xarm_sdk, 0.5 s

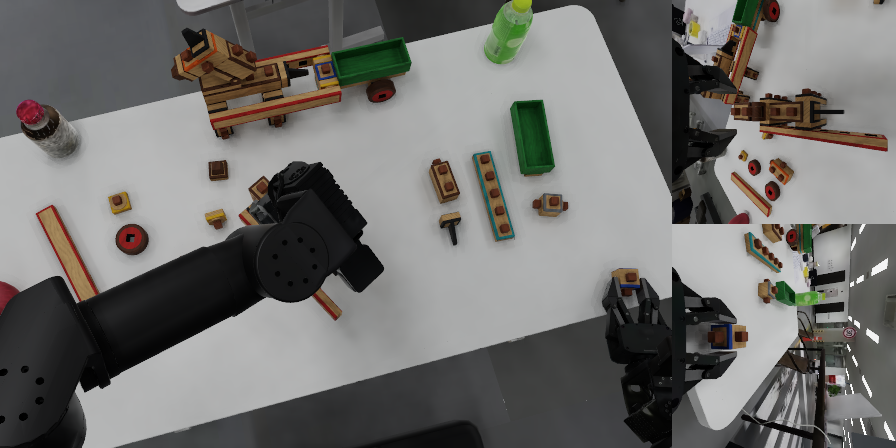R 302 -460 29, 93 -27 -25, -28 -96 0, 38. L 535 59 203, 43 24 -87, -49 87 0, 49. Camera 239 46 1045, 27 -7 -96, -25 -97 0
right.set_servo_cartesian([302.0, -460.3, 28.5, -179.2, -75.3, -17.0])
right.set_gripper_position(301)
left.set_servo_cartesian([535.0, 58.6, 203.0, 179.7, 29.7, -151.1])
left.set_gripper_position(391)

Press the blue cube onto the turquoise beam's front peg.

right.set_servo_cartesian([302.4, -459.5, 27.3, -179.2, -75.2, -17.1])
right.set_gripper_position(0)
left.set_servo_cartesian([535.0, 58.5, 202.9, 179.7, 29.8, -151.1])
left.set_gripper_position(395)
